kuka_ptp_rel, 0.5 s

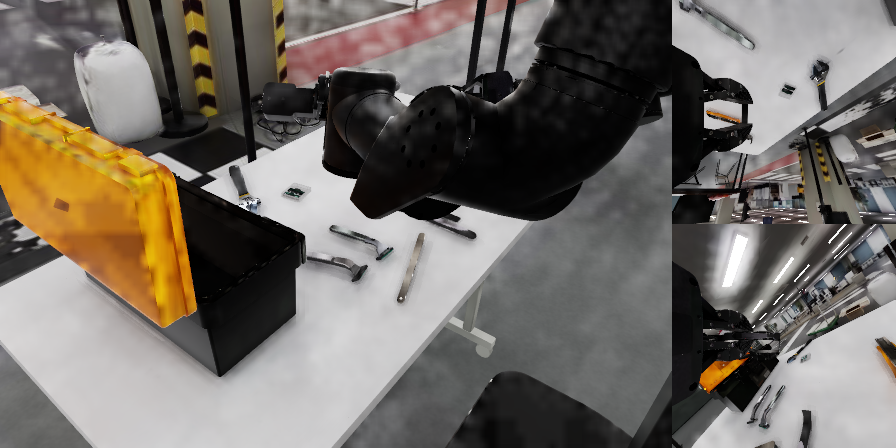R joints 28 -25 19 -111 -136 10 3, 364 -69 212, 82 54 -16, -44 44 -78, 13. L joints -14 23 -36 -92 106 18 36, 479 -2 142, 52 -54 -66, 35 -57 74, 37. Camera -36 663 544, 51 -65 -57, -79 -62 0

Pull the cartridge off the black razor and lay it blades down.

R: PTP_REL {A1 10.82, A2 -11.63, A3 -12.61, A4 0.02, A5 -9.95, A6 10.43, A7 5.01}
R: GRIP(0.0)
L: PTP_REL {A1 -19.03, A2 4.29, A3 -16.96, A4 6.65, A5 -13.63, A6 28.82, A7 -8.51}
L: GRIP(0.0)
